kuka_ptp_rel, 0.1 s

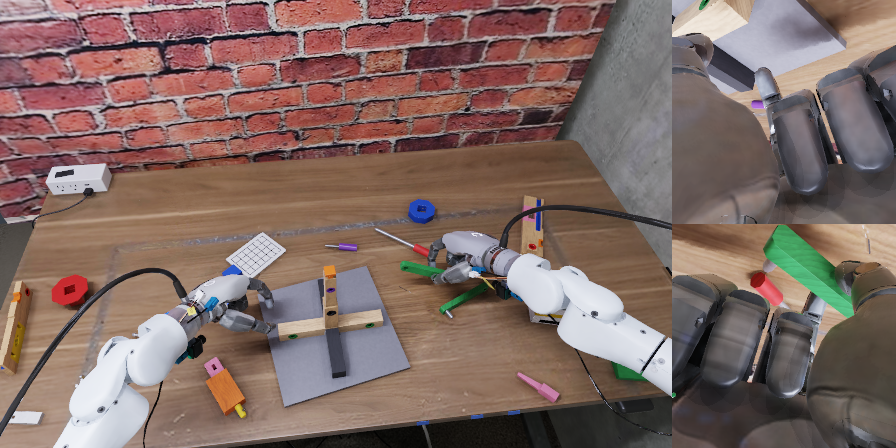R joints -46 -62 -32 -110 -13 -16 12, 558 -217 63, 6 33 -94, -97 23 2, 9, tips -51 -156 226, -50 -172 227, -26 -147 132, -5 -150 127, 11 -158 120. L joints 58 48 17 -111 20 4 -23, 498 127 79, -11 -43 -90, 99 2 -13, 37, tips -75 145 217, -74 191 218, -34 149 119, -14 153 120, 4 157 115. Camera 41 66 873, 64 -10 -76, -15 -99 0

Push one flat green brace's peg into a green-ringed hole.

R: PTP_REL {A1 -1.26, A2 -0.24, A3 0.45, A4 -1.17, A5 0.59, A6 0.08, A7 -1.11}
R: GRIP(0.0)
L: PTP_REL {A1 0.04, A2 -0.90, A3 0.84, A4 -0.29, A5 1.27, A6 0.38, A7 1.31}
L: GRIP(40.0)
